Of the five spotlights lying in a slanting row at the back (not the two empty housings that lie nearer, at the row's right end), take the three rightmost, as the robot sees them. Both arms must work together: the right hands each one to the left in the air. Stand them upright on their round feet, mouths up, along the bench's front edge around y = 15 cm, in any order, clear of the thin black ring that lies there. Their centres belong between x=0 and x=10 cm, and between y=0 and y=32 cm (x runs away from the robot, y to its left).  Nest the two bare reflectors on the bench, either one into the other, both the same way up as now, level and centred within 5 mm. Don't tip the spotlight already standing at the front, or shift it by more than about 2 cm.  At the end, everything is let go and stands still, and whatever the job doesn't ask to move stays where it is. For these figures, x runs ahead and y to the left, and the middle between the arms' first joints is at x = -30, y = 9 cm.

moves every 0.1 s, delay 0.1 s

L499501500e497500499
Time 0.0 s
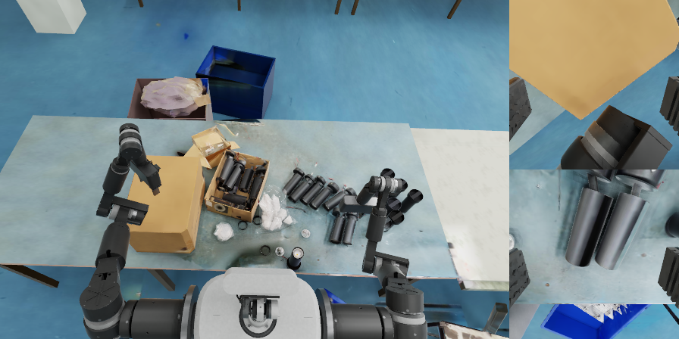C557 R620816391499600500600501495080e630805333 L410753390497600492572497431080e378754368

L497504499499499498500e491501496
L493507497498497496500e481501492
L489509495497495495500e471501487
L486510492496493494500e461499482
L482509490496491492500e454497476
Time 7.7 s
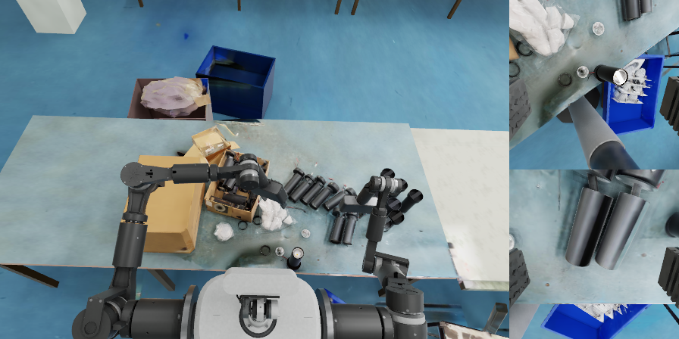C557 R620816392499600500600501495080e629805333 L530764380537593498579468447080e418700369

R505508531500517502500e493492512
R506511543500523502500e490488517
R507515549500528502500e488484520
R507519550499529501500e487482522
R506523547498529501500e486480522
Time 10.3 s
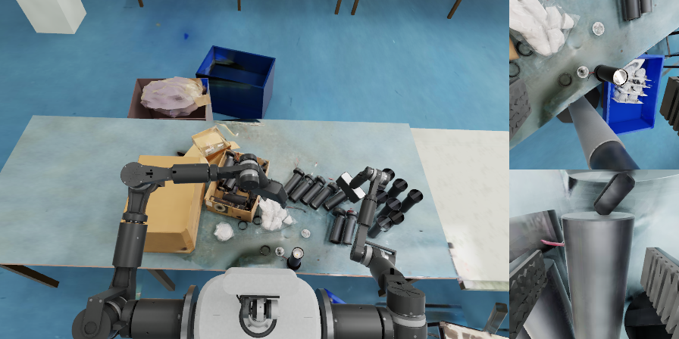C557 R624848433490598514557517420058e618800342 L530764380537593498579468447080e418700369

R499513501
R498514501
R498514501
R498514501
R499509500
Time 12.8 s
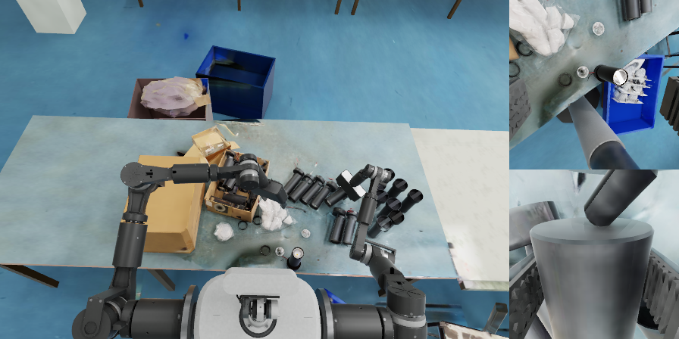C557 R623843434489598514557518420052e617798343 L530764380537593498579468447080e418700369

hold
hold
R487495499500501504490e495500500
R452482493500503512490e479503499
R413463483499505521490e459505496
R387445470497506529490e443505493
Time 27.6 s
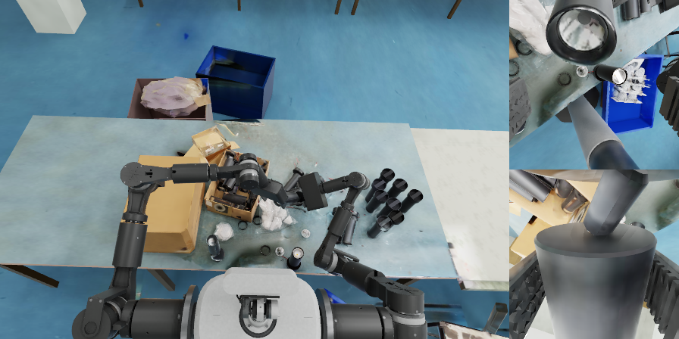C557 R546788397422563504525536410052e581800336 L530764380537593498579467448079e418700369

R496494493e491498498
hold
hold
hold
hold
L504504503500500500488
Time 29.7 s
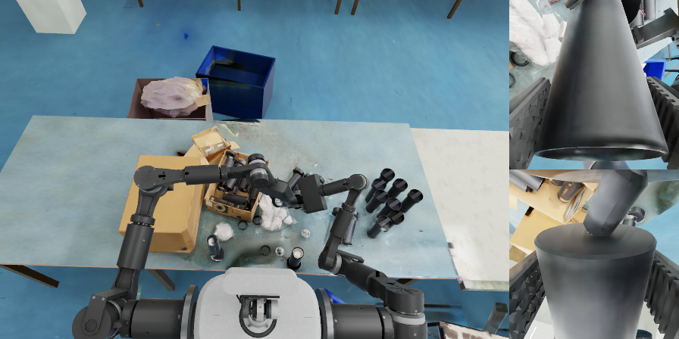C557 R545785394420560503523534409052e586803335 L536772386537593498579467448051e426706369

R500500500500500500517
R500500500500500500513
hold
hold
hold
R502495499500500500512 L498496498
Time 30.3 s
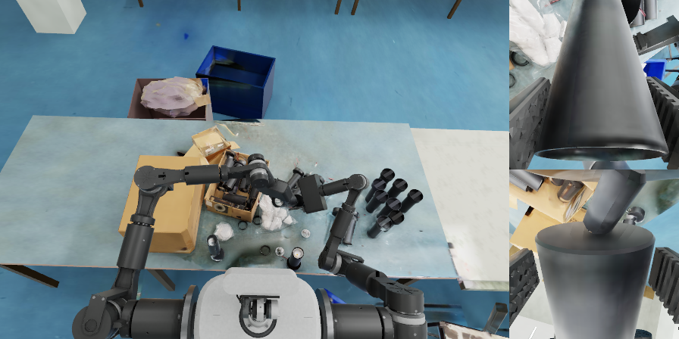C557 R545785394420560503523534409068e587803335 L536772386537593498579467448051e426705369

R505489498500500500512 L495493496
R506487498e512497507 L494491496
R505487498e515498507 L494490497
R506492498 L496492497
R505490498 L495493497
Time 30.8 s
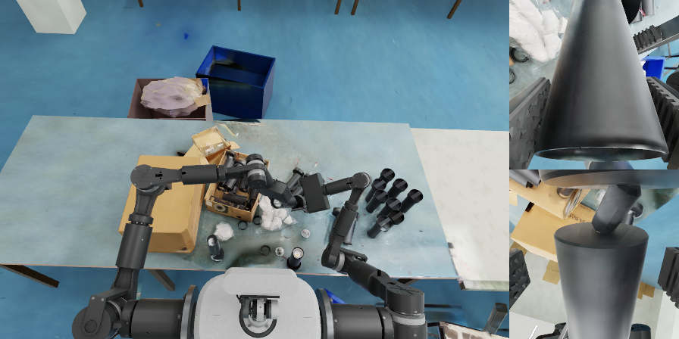C557 R546780392420560502523533409080e590802337 L534769383537593497579467448051e424704369

R505488498 L494491496
R506487498 L494490496
R506487497e510496507 L494491496
R504490498e512497506 L495493498
R503497500 L498496499
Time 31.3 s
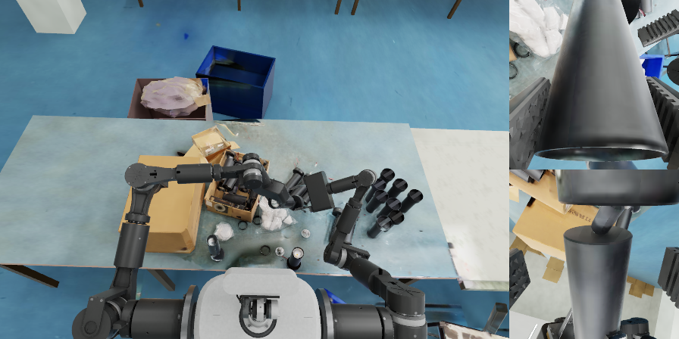C557 R549774390420560502523533409080e592799340 L531765381537593497579467448051e421701369

hold
hold
hold
L487520498496499505490e499508502
L454567489486496517490e498527507
L419609472475493529490e496549511
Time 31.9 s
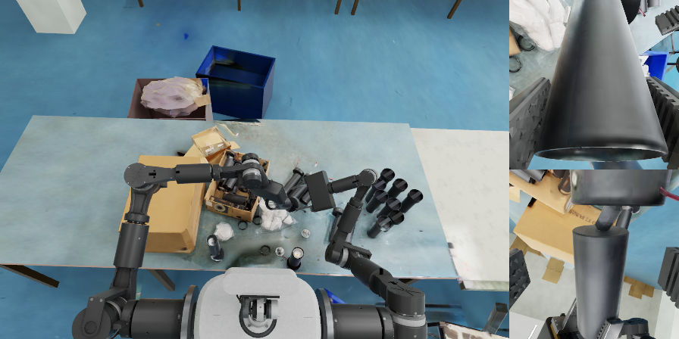C557 R550774390420560502523533409080e593799341 L522777379525596490584473452051e420707370

L402617453469493535490e496561510
L409595445471495532490e497559506
L440557459481498521490e498541503
L477522482492499508490e499517501
L496505496
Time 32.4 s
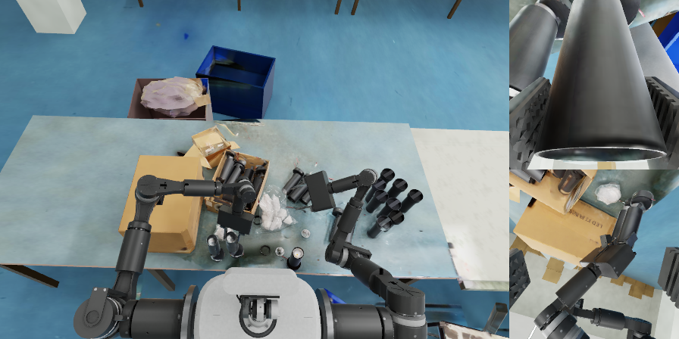C557 R550774390420560502523533409080e593799341 L485816360483587454593499464051e418727373

hold
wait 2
R500501503e501499501
R499504511502500498500e503498503
R498509522503499497500e506496506
R499515532504498496500e510494508
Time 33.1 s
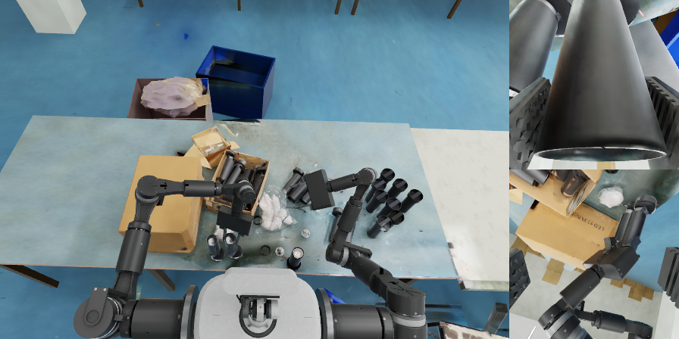C557 R549775394421561503524535409080e594798342 L485816360483587453594499465051e418728373

R501522540506497494500e512492510
R504530546507497491500e514490511
R508538549507497489500e517488512
R514545550507496486500e518487513
R521551549508494483500e519485514
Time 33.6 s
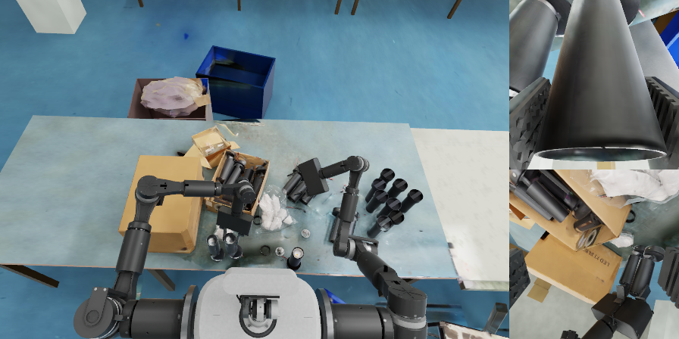C557 R552792418432573508535542416080e601794347 L485816360483587453594499465051e418728373

R529555546508493482500e520485513
R538558542507492481500e520484512
R546557536506491480500e519484512
R550552529505491479500e518484510
R552546523504491480500e517485509
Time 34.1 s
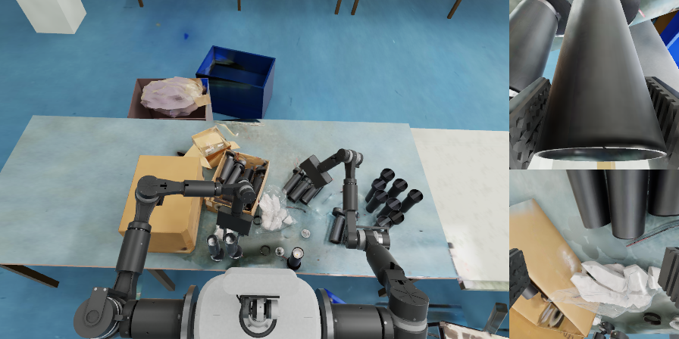C557 R571822441460591511562535430080e611786353 L485816360483587453594499465051e418728373

R550540517502491483500e514487508
R544531512501492486500e511488507
R534521508500494490500e509492504
R521512504500497494500e505495503
R507504501e502499500
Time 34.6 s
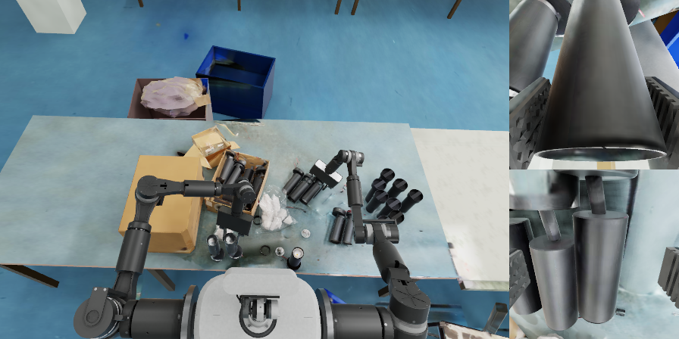C557 R593840447484598510579519441080e617780356 L485816360483587453594499465051e418728373

hold
hold
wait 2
R499505501500500500478 L500503500
R499512502500501500478 L500506500
R498514502500502500493 L500507500
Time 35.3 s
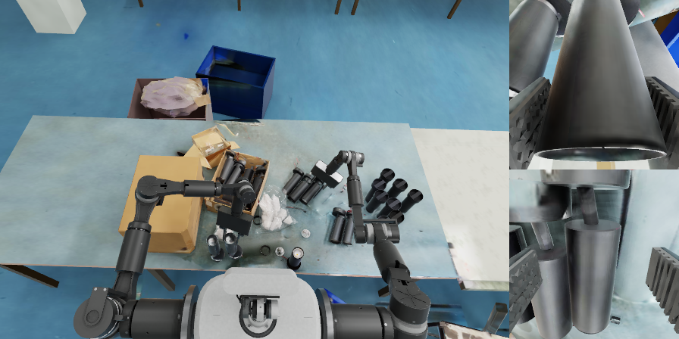C557 R595842448486598511579518441061e618780356 L484817360483587453594499465051e418728373

R498513502 L500507500
R498514501 L500507500
R498514501499501500500 L500507499
R498508501 L500504499
R497508501 L500505500
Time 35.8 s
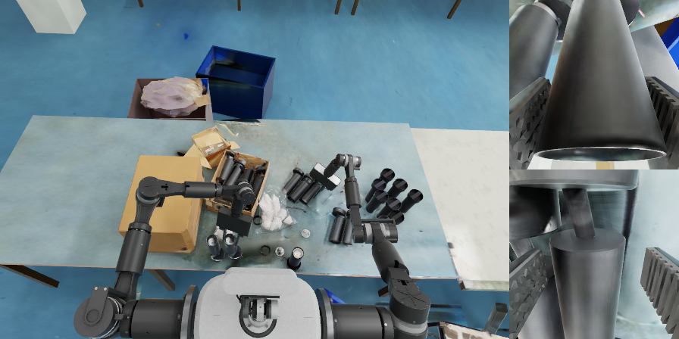C557 R594849449486599510578517439058e616780356 L484820360483587453594500466051e419730373

R497511502 L500508500
R497514500 L500509500
R498513501 L500508500
R498513501 L500508500
R498508500 L500506500
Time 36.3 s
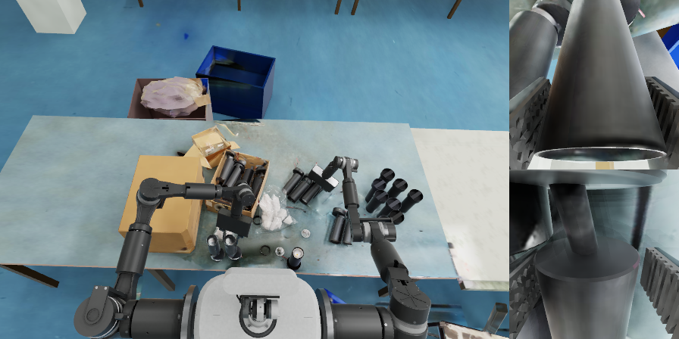C557 R593856450486599510577517439058e614779357 L484824361483587453594500466051e419732373

R498504500 L500504499
R499502500 L500503499
R499501500500500500460 L500502500500501500514
R500501500500501500460 L500501500500501500513
R500500500500501500460 L501500500500500500509
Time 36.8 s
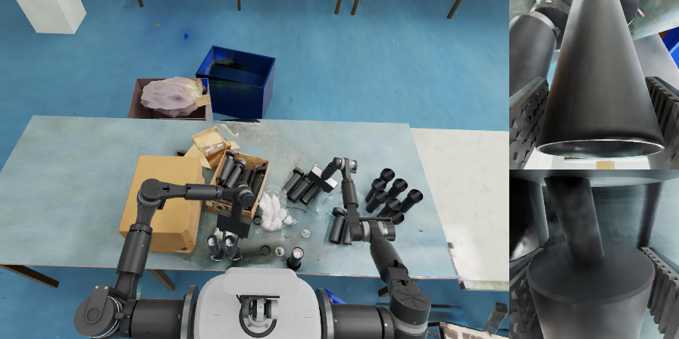C557 R593857450486599510577517439052e613778357 L484826361483587453594499465059e419733373

R500500500500500500460
R500500500500500500460
hold
R499494500 L500495500
R500488500 L500489500
R500486500 L500487500
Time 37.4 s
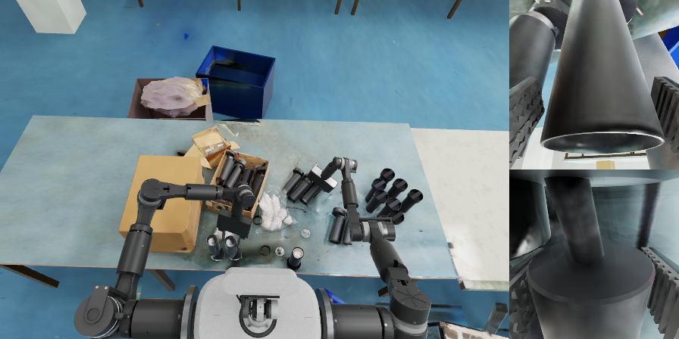C557 R593856450486599510577517439052e613779357 L484825361483587453594499465064e419733373

R500486501 L500486500
R500486501 L500486500
R500486500 L500487501
R500489501 L500490501
R501490501 L500490501500500500516
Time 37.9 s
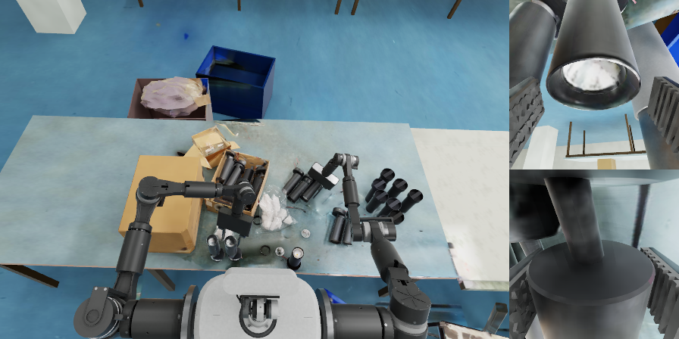C557 R592849450486599510577517439052e614779357 L485818360483587453593499464064e419729373

R500487501 L500487500500500500516
R500485501 L500486501
R500487501 L500488501
R500494501 L500494500
hold
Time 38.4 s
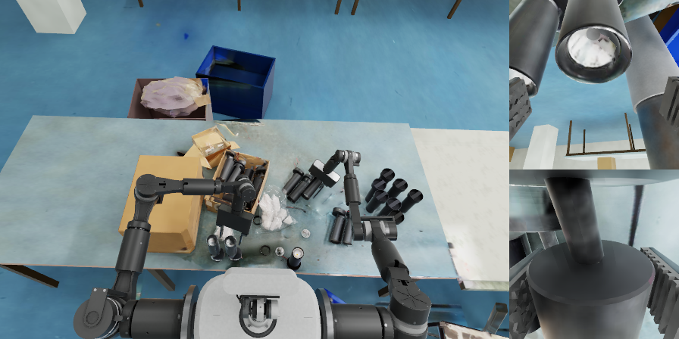C557 R592843450486599510577517439052e615778358 L485812360483587453593499464079e418725373

hold
hold
L513490509505500495500e500492500
L547461531516501483500e501473498
L581422547526504471500e503454495
L597390545531506465500e504444491
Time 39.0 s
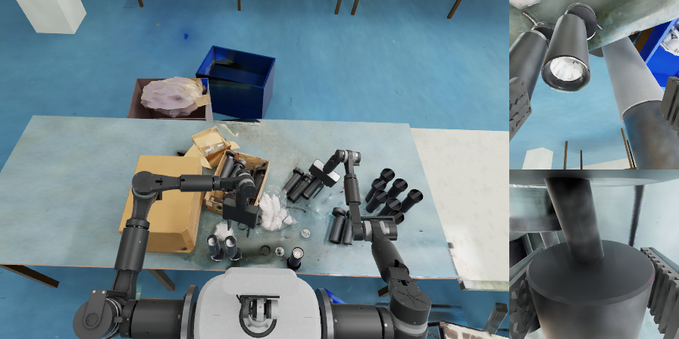C557 R592843450486599511577517439052e615778358 L504796372506596473591484462079e417716372

L587383529528507468500e503448489
L556415512518506479500e503466491
L521464502507503492500e501486496
L503493500
hold
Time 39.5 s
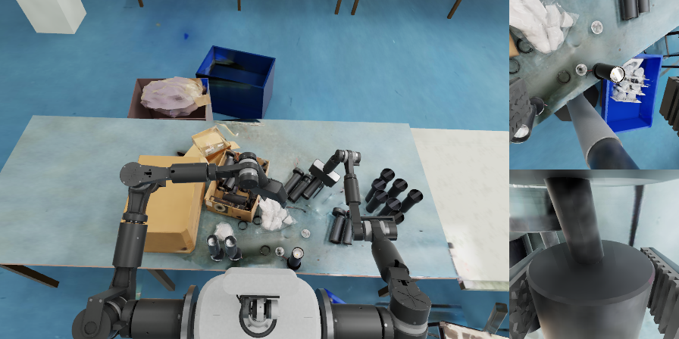C557 R592843450486599511577517439052e615778358 L529761379537593498579467448079e418700369

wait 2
R496498499500500502490e500503499
R482492495500503506490e497507496
R466483491499506511490e493512493
R453474485498508515490e488515491
R445465478497510518490e485520488
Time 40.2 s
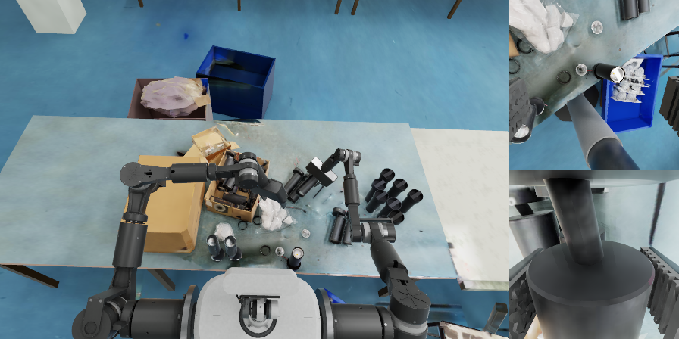C557 R580834447472595511567528432052e612782355 L529761379537593498579467448079e418700369

R442458470495510520490e483523485
R445453462494509522490e481524483
R452449456493508522490e480525480
R460448450492508521490e479524479
R470450446492506519490e480523478
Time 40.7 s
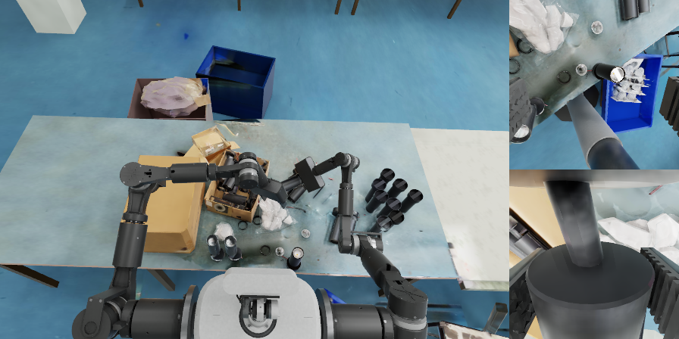C557 R554810429441580509542540418052e604792348 L529761379537593498579467448079e418700369

R480456444492505516490e481521478
R487463446492504513490e482518479
R493471450493503510490e484515481
R497477458495502508490e487512484
R498485469496502505490e490509487
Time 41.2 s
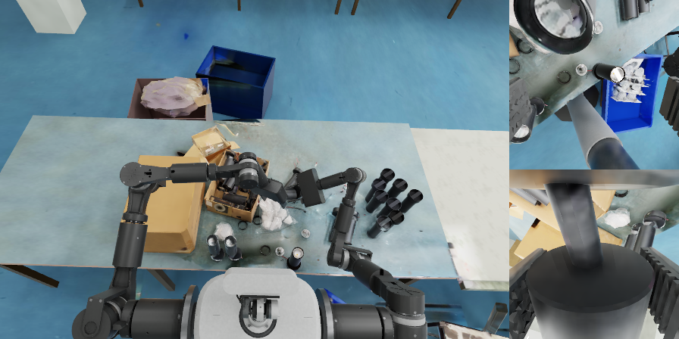C557 R545788400423563504525536410052e595802338 L529761379537593498579467448079e418700369

R499493482498501502490e494505493
R500498493e498502497
hold
hold
hold
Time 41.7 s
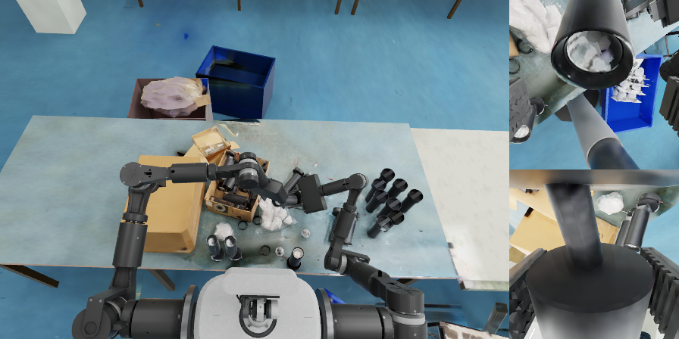C557 R545785394421561503523534409052e592804335 L529761379537593498579467448079e418700369

hold
L503504503500500500488
L507509506500500500488
L508511506
L508510506
L508510506
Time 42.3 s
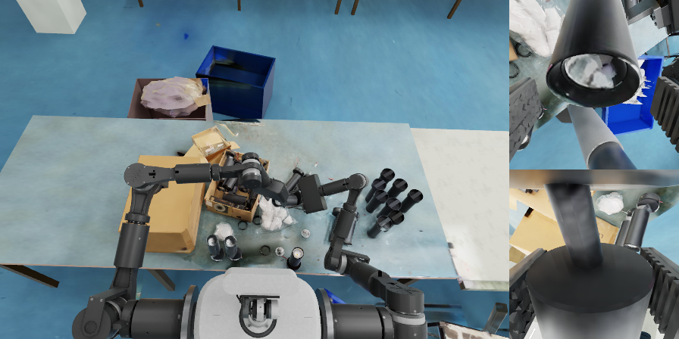C557 R545785394421561503523534409052e593804335 L532764381537593498579468448068e421702369

Re509502500 L508510506
Re510502500 L507510506
L505508504
L503505502
L503503501
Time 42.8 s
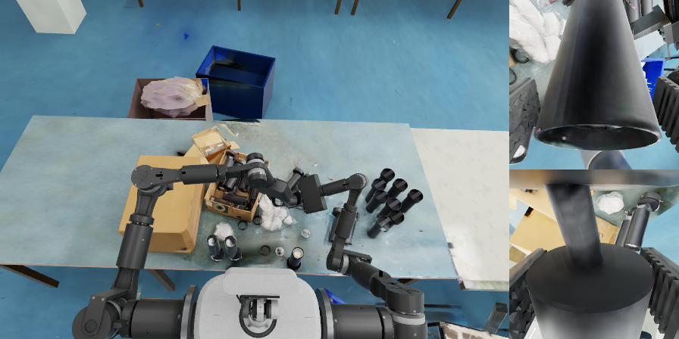C557 R544785393421561503523534409052e595805335 L535769384537593498579468448068e424705369

L502502501500500500460
L500500500500500500460
L500500500500500500460
L500500500500500500460
L500500500500500500460
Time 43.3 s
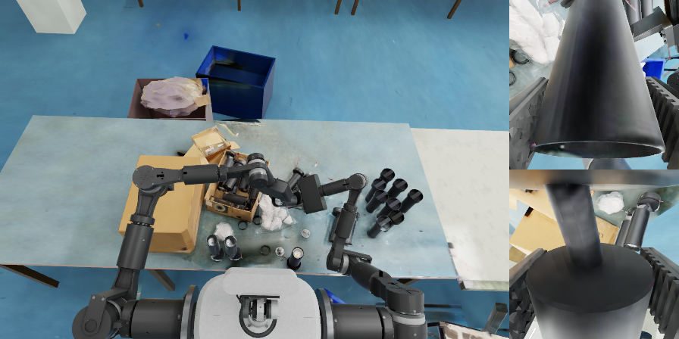C557 R544785393421561503523534409052e595805335 L536769384537593498579468448051e425705369

R500500500500500500517
R500500500500500500517
R500500500500500500512
hold
hold
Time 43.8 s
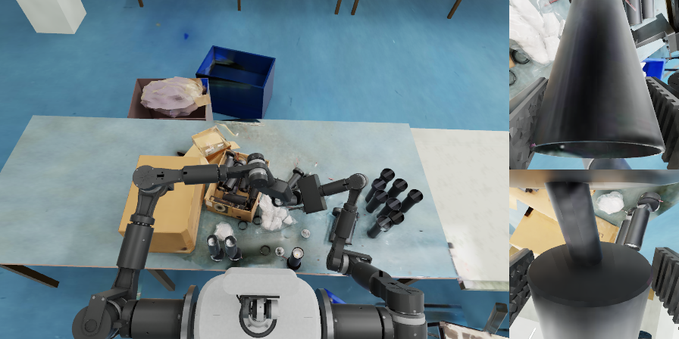C557 R544785393421561503523534409068e595804335 L535769384536593498579468448051e425705369

hold
R502494499500500500512 L498496498
R504489497500500500512 L495492496
R505487497 L494491496
R506487498e507496507 L494491496
R504490499e508497505 L495493497
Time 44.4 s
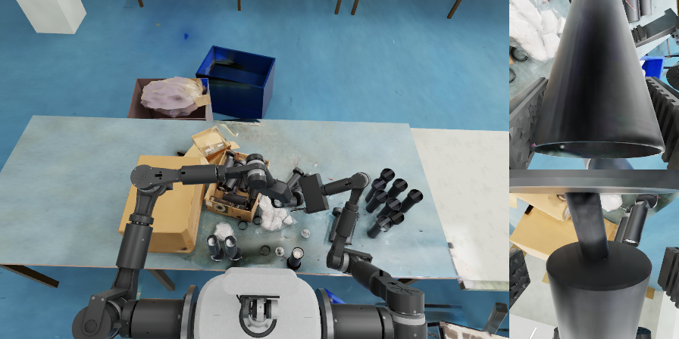C557 R546782392420561502523533409080e595803337 L534767382537593497579468447051e424704369

R505491498 L495492497
R506488497 L494491496
R506487498 L494491496
R505487498 L494491496
R504490498 L495492497
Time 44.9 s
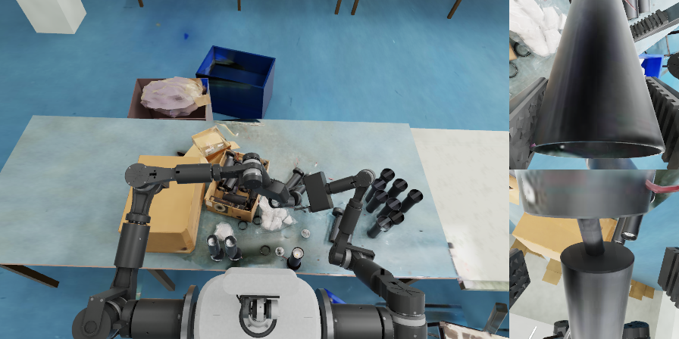C557 R549776391421561502523533409080e597801340 L531763380537593497579468447051e421702369

R502495499 L498496499
hold
hold
hold
L494520497495499505490e506508502
L477568484484495518490e521528505
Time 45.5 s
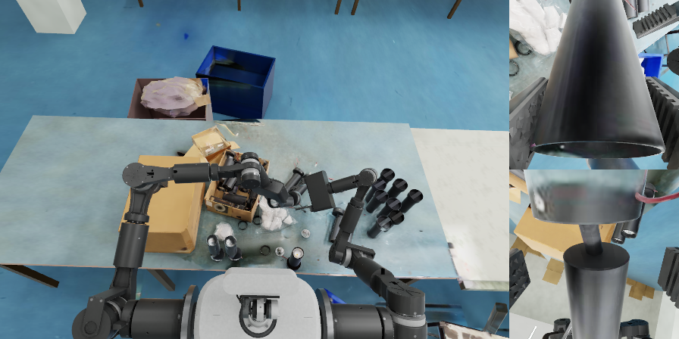C557 R549774390421561502523534409080e597800341 L530763380535593497579468448051e421703369

L460609464473493530490e537550506
L453616444469494535490e545562502
L457592440473496533490e543559497
L473554455482499521490e529541495
L491521480493500507490e512517497
